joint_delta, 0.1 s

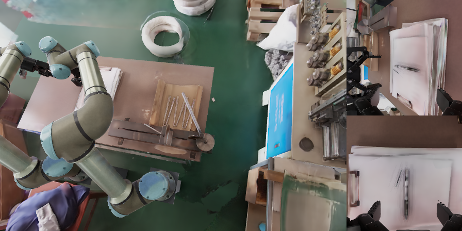R joints 128 -55 69 -102 -94 -53, 492 288 153, 0 -9 -100, -100 -3 0, 87. L joints 122 -62 85 -79 -135 45, 485 471 182, 3 -81 -58, -2 58 -81, 87. Camera 40 -428 1130, 30 17 -94, 20 -97 -11

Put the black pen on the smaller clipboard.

R500499499500500500501 L500500500500500500501
